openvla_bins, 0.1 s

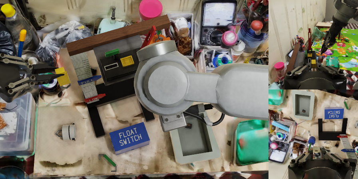R 52 -16 822, 2 -2 100, -96 29 2, 19. L -154 -35 733, 86 -12 50, 32 88 -34, 12. Camera 1148, 0 -36 -93

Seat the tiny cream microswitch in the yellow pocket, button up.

116 119 120 128 128 125 0 128 128 128 128 128 128 0
